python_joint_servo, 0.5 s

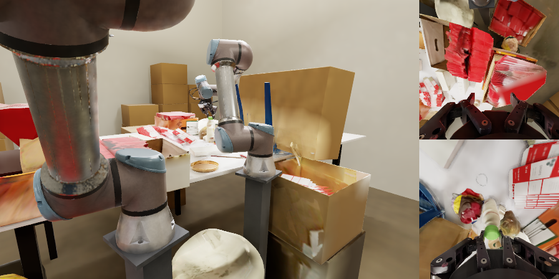R joints 55 -66 93 -140 -109 39, 609 -677 196, 12 -49 -87, 97 22 1, 39. L joints 71 -127 111 -102 -82 -14, 369 363 440, 50 -2 -87, 4 100 -1, 88. Camera -472 603 385, 63 -74 -21, -76 -65 0
right.servo_j([0.965, -1.159, 1.628, -2.440, -1.905, 0.683])
right.gripper.move(0.039)
left.servo_j([1.241, -2.222, 1.936, -1.783, -1.432, -0.248])
left.gripper.move(0.088)

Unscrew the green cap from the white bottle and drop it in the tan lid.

right.servo_j([0.982, -1.201, 1.598, -2.362, -1.912, 0.700])
right.gripper.move(0.001)
